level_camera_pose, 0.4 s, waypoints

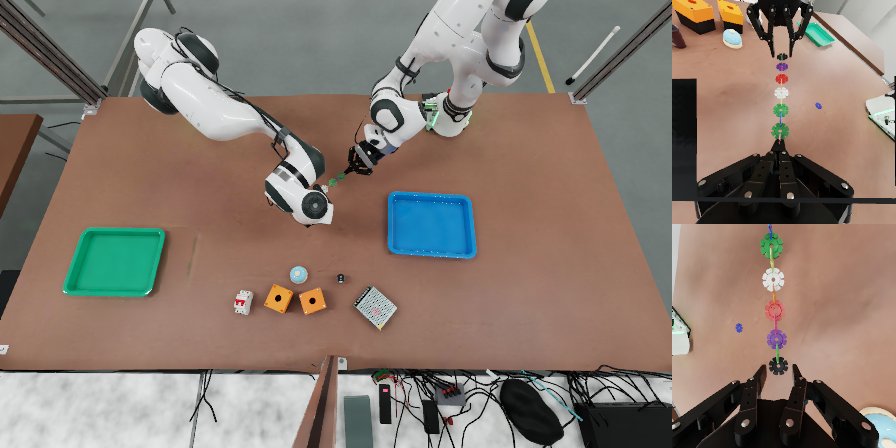R -162 931 382, -27 92 30, 58 40 -71, 45. L 35 935 555, -66 74 -15, -60 -39 70, 2. Camera 1043, -1 94 34, 100 1 0
R460733345473592530558540429045 L509734389434574485440461570002

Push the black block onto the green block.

R448720336473592529559540430045 L509734389434574485440462571000
